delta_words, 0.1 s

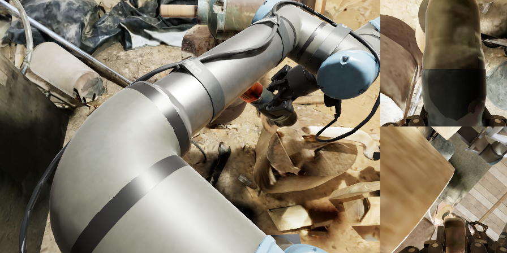R 615 717 253, -100 1 3, -3 -76 -64, 23. L 216 556 353, -43 90 9, -21 0 -98, 53. Camera 942, 1 90 44, 100 -1 0

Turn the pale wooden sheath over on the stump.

R left 2 down 8 near 9 tipnear 23 ccw 2 close 23 L right 0 close 40
